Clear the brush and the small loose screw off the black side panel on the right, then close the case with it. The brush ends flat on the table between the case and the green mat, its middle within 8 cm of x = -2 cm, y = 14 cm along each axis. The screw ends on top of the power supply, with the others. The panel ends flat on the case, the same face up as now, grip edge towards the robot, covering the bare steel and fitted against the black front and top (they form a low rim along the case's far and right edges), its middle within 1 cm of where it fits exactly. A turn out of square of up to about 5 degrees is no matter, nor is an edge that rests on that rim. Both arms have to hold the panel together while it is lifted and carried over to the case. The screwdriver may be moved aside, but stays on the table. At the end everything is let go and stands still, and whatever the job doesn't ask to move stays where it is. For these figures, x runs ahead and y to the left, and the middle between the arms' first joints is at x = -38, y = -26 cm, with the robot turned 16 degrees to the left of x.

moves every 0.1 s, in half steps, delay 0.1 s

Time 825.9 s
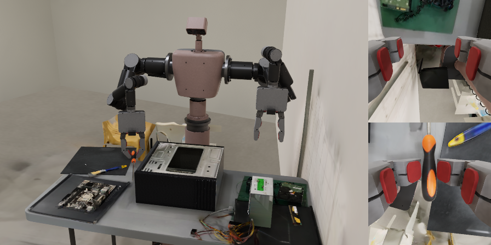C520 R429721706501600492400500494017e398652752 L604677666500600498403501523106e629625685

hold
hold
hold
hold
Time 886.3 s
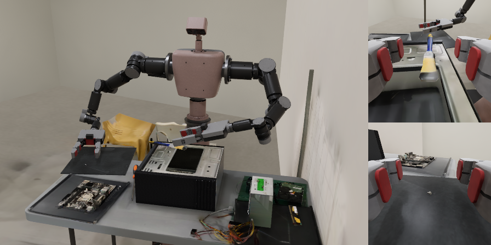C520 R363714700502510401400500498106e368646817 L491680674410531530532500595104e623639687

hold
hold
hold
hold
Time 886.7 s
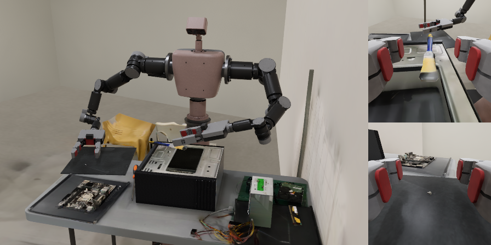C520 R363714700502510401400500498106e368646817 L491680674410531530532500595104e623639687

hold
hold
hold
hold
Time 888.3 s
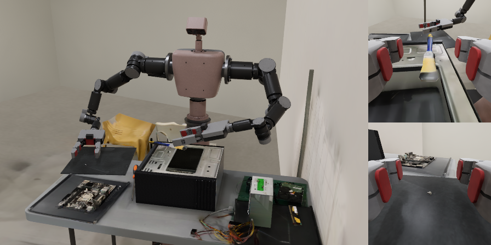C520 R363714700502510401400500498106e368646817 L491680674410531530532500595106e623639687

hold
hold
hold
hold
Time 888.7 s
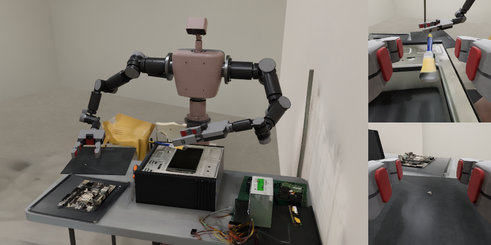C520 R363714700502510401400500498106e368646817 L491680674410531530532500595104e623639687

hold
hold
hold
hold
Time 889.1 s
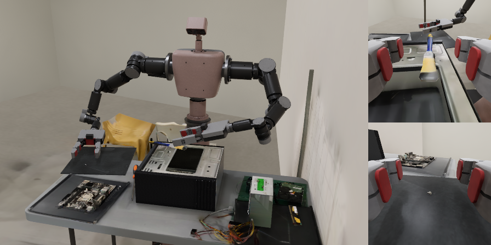C520 R363714700502510401400500498106e368646817 L491680674410531530532500595105e623639687

hold
hold
hold
hold
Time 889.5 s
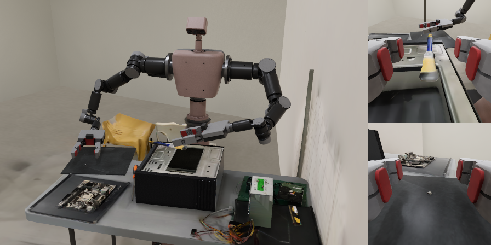C520 R363714700502510401400500498106e368646817 L491680674410531530532500595104e623639687

hold
hold
hold
hold
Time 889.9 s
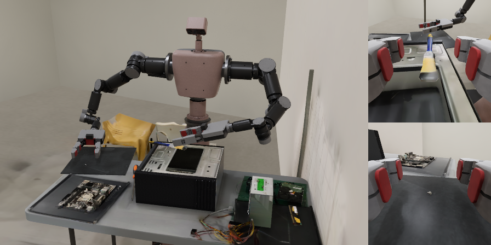C520 R363714700502510401400500498106e368646817 L491680674410531530532500595105e623639687

hold
hold
hold
hold
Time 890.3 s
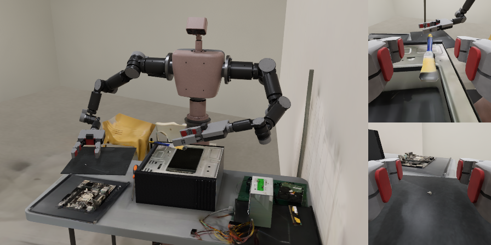C520 R363714700502510401400500498106e368646817 L491680674410531530532500595105e623639687

hold
hold
hold
L496512501501500502492
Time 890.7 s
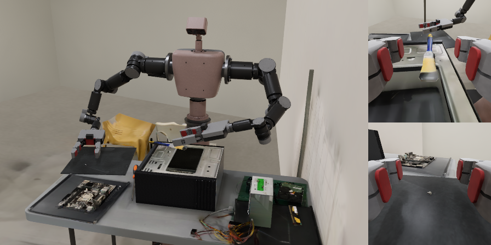C520 R363714700502510401400500498106e368646817 L491680674410531530532500595106e623640687

L494524500500500500492
L494526500500500500492
L494526500500500500495
L496518501500500500492
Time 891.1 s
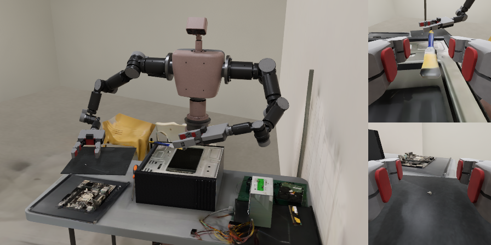C520 R363714700502510401400500498106e368646817 L490685673410532530532500595091e620642688

L499518502500500500492e486520510
L498524501500500500492e482520511
L499524496501500502492
L500518500500500500495
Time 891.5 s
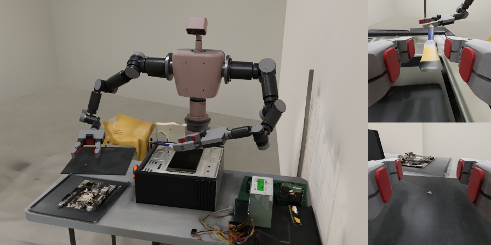C520 R363714700502510401400500498106e368646817 L490689674410531530532501595067e618644689

L498506501500498500492
L501504502502500499492
L500502500502500499492
L500500500500500500492
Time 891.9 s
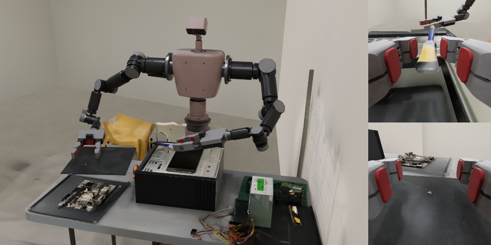C520 R363714700502510401400500498106e368646817 L489689673409530530532501595052e617645690

L500500500500500500492
L503508503501500498492
L501504502500500500492
L501502502500500500492
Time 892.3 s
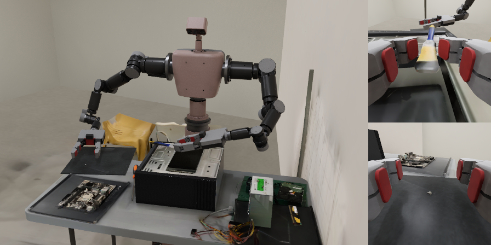C520 R363714700502510401400500498106e368646817 L489689674410530530532501595033e617645690

L500500500500500500492
L500500500500500500494
L500500500500500500492
L500502500500500500495
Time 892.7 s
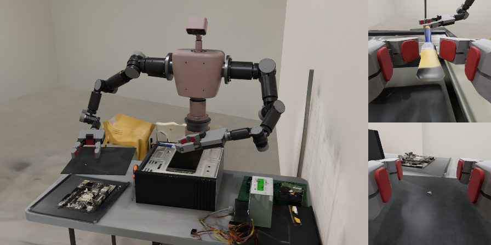C520 R363714700502510401400500498106e368646817 L489690674409530530532501595011e617645690

hold
L499500498500500500496
hold
hold
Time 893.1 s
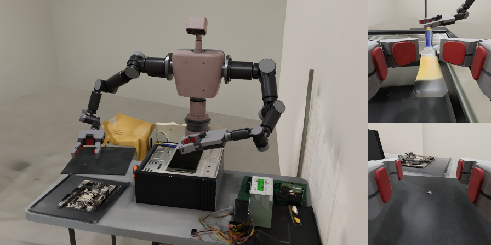C520 R363714700502510401400500498106e368646817 L490690673410531530531500595000e617645690

hold
L500500500500500500506
L500488500
L500476500
L500472500
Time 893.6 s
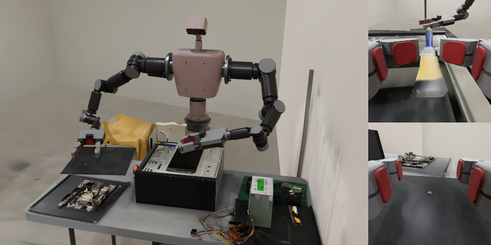C520 R363714700502510401400500498106e368646817 L489687674410530530532500595000e618644690

L502472499
L502472499
L500472500
L500474500
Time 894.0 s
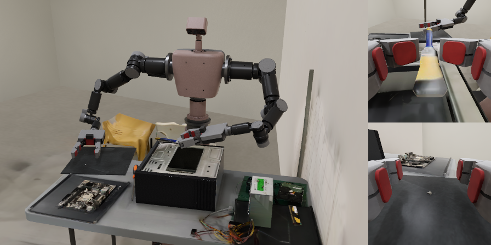C520 R363714700502510401400500498106e368646817 L489682674410530530532500595000e620643689

L500482500
L500492500
hold
hold
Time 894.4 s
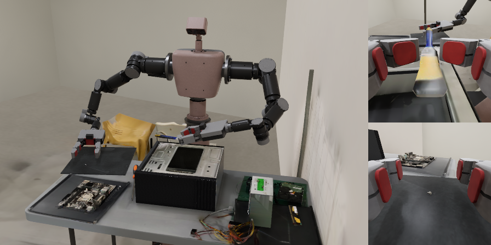C520 R363714700502510401400500498106e368646817 L489679674410530530532501595000e621642689

hold
L498500501e498502501
L488498503502498506500e500516508
L477492506501494512500e503534520
L471486508502490516500e506550531
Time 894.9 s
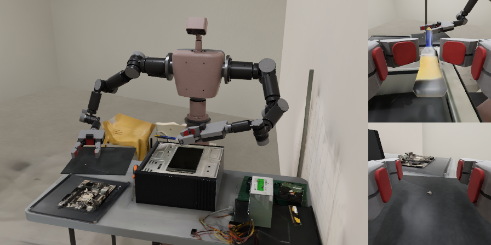C520 R363714700502510401400500498106e368646817 L487678674408527528529501596000e622646691

L470480504503486520500e509562543
L473476493504480522500e511570555
L483472476504474524500e514574569
L499472459506468523500e515574581
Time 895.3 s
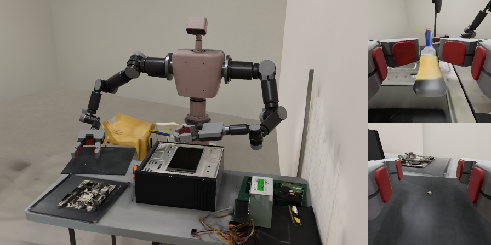C520 R363714700502510401400500498106e368646817 L482673672402510514514503599000e624659703

L522474436506460523500e519572594
L549484419505454519500e522566606
L577498407507448512500e522556614
L607510397506444509500e524544622
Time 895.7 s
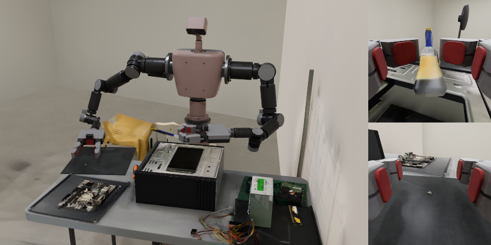C520 R363714700502510401400500498106e368646817 L491669654402497479479499598000e628673724

L634524398507444502500e522530620
L657536406508444498500e521518619
L671542421504446493500e520506615
L676546438505450488500e518496607
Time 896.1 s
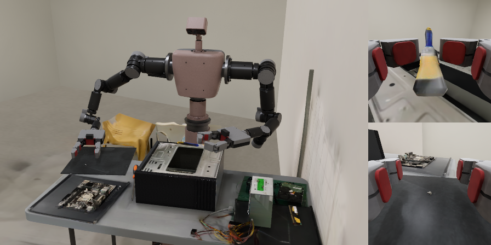C520 R363714700502510401400500498106e368646817 L519674636417498445445496583000e632678746

L671540456505454486500e517488595
L656534473505462486500e513484581
L631526486505470488500e509484564
L597518491501478489500e506486546
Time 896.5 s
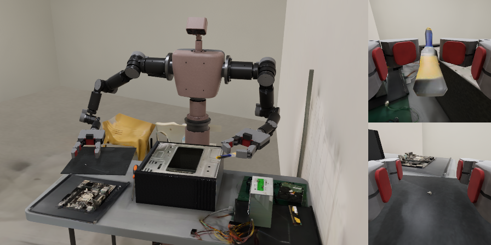C520 R363714700502510401400500498106e368646817 L554681627438507422421500562000e636676765

L555510498500488494500e505492526
L521506501e503496510
L504502499
hold
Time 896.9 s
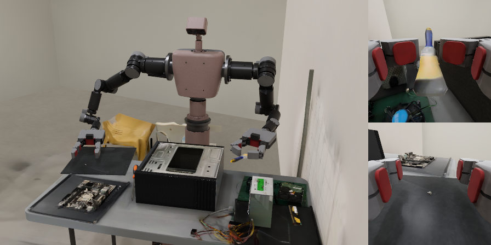C520 R363714700502510401400500498106e368646817 L565683626445510417417503555000e636674770

hold
hold
L502512508502498499500e492500510
L498540525506496498500e474496534
L493572550510494497500e450492561
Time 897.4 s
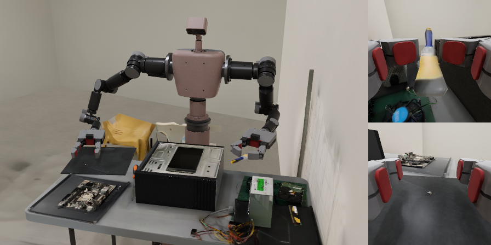C520 R363714700502510401400500498106e368646817 L565685627446511416416503554000e634673773

L493590568514490498500e429480581
L496598580518488497500e414468587
L499596583517486495500e406456583
L506584577515484494500e408448572
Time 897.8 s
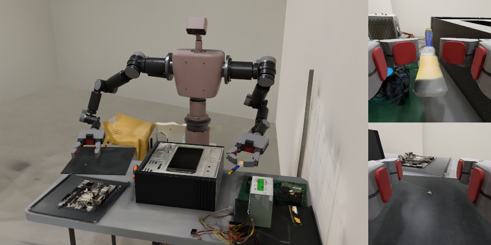C520 R363714700502510401400500498106e368646817 L563704642453521414412500548000e619669788

L509568566515484494500e417448555
L509550549513488494500e435456536
L508530529507492496500e460472519
L503512512e486488508
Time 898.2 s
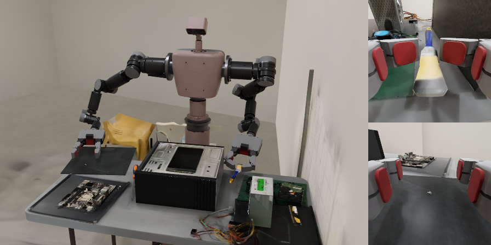C520 R363714700502510401400500498106e368646817 L565718656463531413408501539000e604659799

L499502502
hold
hold
hold
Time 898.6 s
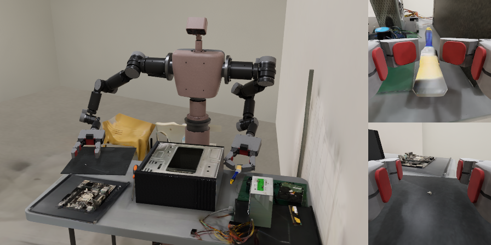C520 R363714700502510401400500498106e368646817 L565718656463532413408501539000e602658800

L500512500
L500524500
L502528499
L502524499
L502522499e511510493
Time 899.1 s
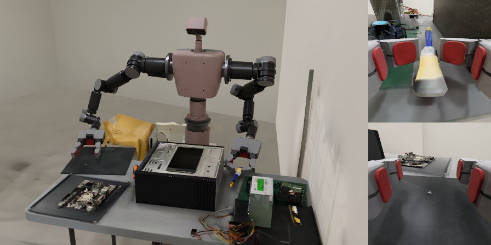C520 R363714700502510401400500498106e368646817 L565723656463531413408501539000e601659798

L500512500500500500540e514508498
L496502501500500500540
L500500500500500500522
L500500500500500500507
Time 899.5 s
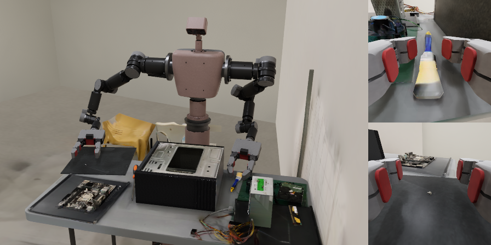C520 R363714700502510401400500498106e368646817 L565725656464532412408501538048e602660798

hold
hold
hold
hold
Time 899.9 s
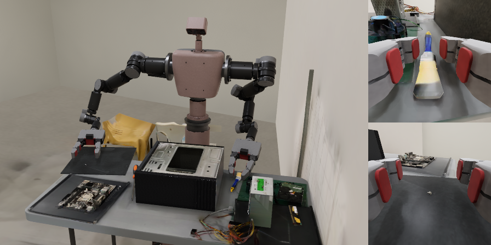C520 R363714700502510401400500498106e368646817 L565725656464532412408501538045e602660798

L500500500500500500505
hold
hold
hold
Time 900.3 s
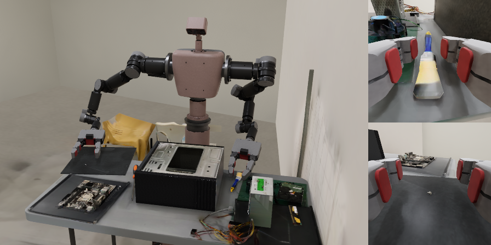C520 R363714700502510401400500498106e368646817 L565725656464532412408501538050e602660798

hold
hold
L498488501
L498476501
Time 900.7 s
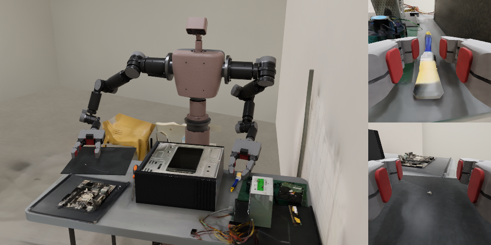C520 R363714700502510401400500498106e368646817 L565724656464532412408501539046e602660798

L497474503
L497476503
L507478502500500500540e528498511
L518480504500500500540e536498511
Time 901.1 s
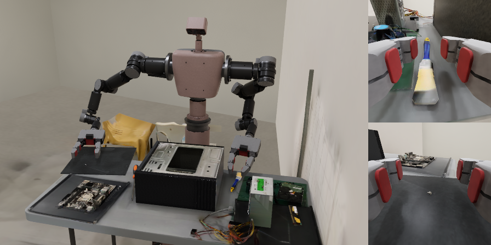C520 R363714700502510401400500498106e368646817 L565719656464531412408501538064e603658800

L516480506501502502530
L518482506500500500518
L518482506500500500505
L515488502
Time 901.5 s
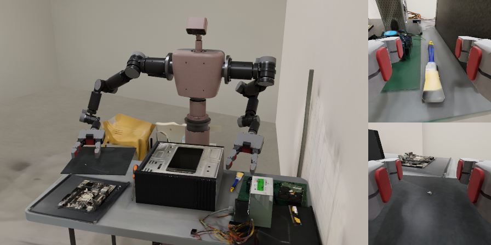C520 R363714700502510401400500498106e368646817 L570714657464531412408500538106e610657803

L504496501
hold
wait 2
R498506499e504508499
R493518498498502501500e512522491
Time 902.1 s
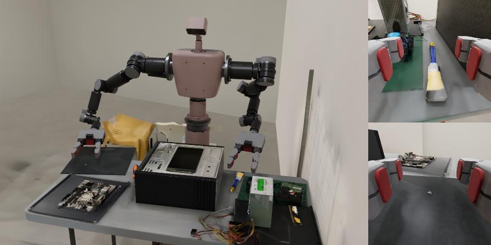C520 R363714700503510401400500497106e368647817 L570713657463531412408500539106e612657803

R490528494e518534481
R497536488e520538474
R502534485e519534472
R505524488502500499500e513522478
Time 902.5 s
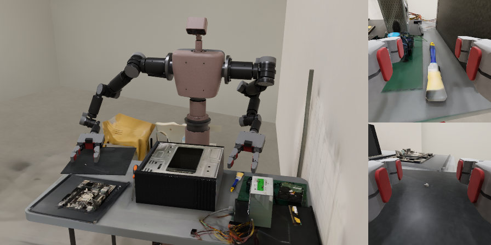C520 R362721699502510400400499498106e371653813 L570713657463531412408500539106e612657803

R503508495e504506493
hold
hold
hold
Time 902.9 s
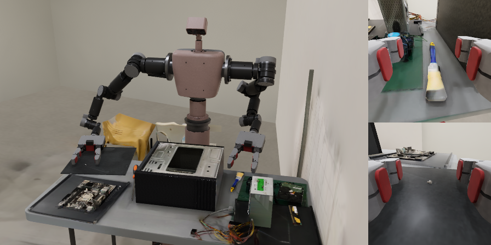C520 R363723698502510401400500498106e373655811 L570713657463531412408500539106e612657803

hold
R499502502498500501460
R499504504498500501460
R499502502500500500460
R498504501500500500464e495498483
R500506500500500500509e496502478
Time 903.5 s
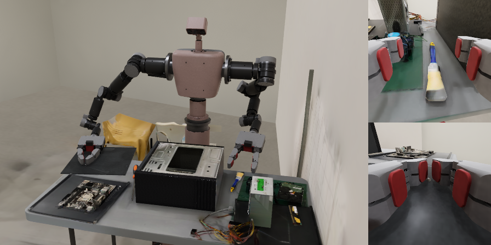C520 R363724699502510400400500498029e373656810 L570713657463531412408500539106e612657803

R502506499
R500506500
R500506500
R500504500
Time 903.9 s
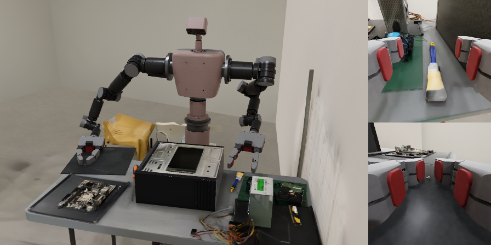C520 R362725699502510401400499498022e373657807 L570713657463531412408500539106e612657803

hold
R500502500500500500505
R500504500
R500506500e502504483
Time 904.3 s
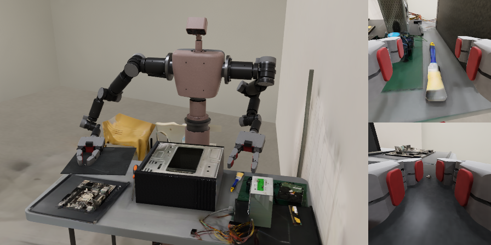C520 R362725699502510400400499498029e374658806 L570713657463531412408500539106e612657803

R500506500e501504481
R502506499
R500506500
R500506500
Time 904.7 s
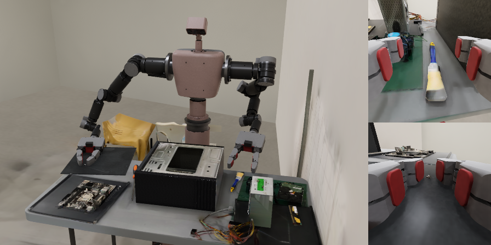C520 R362725698502509400400500498028e374659804 L570713657463531412408500539106e612657803

hold
hold
hold
hold
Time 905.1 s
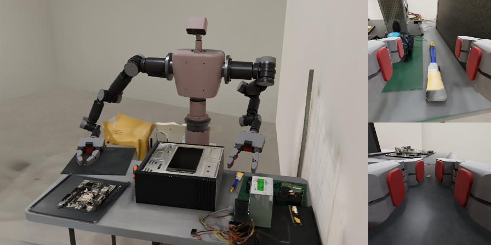C520 R362725698502508400400500498027e375659803 L570713657463531412408500539106e612657803

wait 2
R500490500
R500478500
R500486506
R500498508
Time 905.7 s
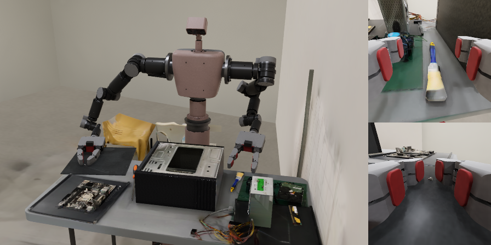C520 R363724699502509400400500498027e372657806 L570713657463531412408500539106e612657803

R499500504
R500502500
R500506500
R500506500
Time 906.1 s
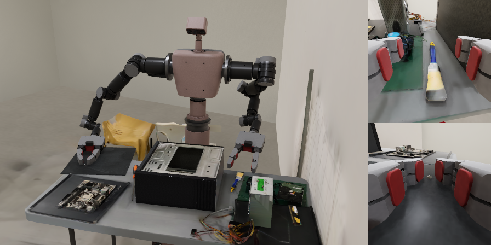C520 R362725700502510401400499498027e372656806 L570713657463531412408500539106e612657803

R500504500
R500504500
R500504500
R500504500
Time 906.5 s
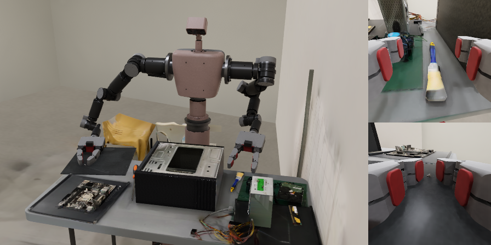C520 R362725700502510400400499498025e373657805 L570713657463531412408500539106e612657803

R500504500
R499504498
R499504498500500500505
R500506500
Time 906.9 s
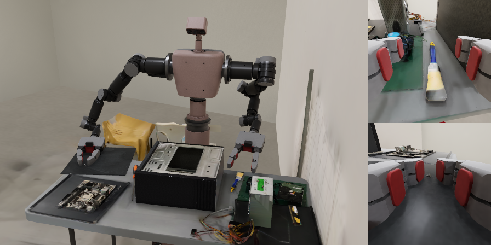C520 R362725699502509400400500498027e374658804 L570713657463531412408500539106e612657803

R500506500
hold
hold
hold
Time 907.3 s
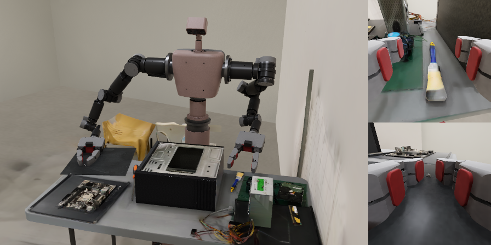C520 R362725699502509400400500498028e374658804 L570713657463531412408500539106e612657803

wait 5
R501490502
R501478502
R502486499
R503496495
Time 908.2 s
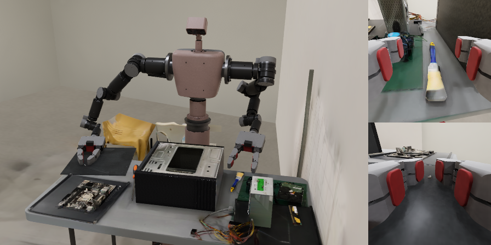C520 R363724699502510400400500498027e372656806 L570713657463531412408500539106e612657803

R502500493
R501500496
R499502498
R499504498
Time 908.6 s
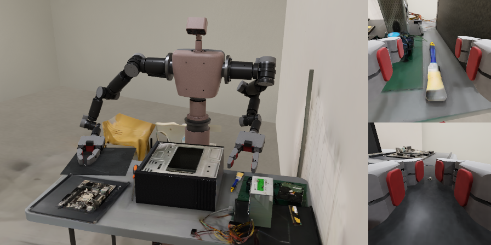C520 R363724698502510400400499498027e372656807 L570713657463531412408500539106e612657803

R500506500
R500506500
R500504500
R500502500
